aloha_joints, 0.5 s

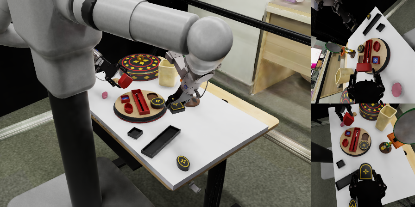R joints 88 73 -128 -112 43 14 25, 312 -192 121, 12 52 -85, 97 -23 0, 52. L joints 29 34 5 -105 39 -36 -32, 284 120 93, 38 -78 -50, -71 10 -69, 57. Camera -359 -932 783, 51 66 -55, 79 -61 0
[0.508, 0.587, 0.094, -1.829, 0.678, -0.624, -0.566, 0.82, 1.532, 1.269, -2.242, -1.954, 0.742, 0.248, 0.439, 0.74]

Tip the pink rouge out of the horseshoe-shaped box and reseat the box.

[0.346, 0.609, 0.211, -1.904, 0.953, -0.620, -0.628, 0.23, 1.532, 1.269, -2.242, -1.954, 0.742, 0.248, 0.439, 0.15]
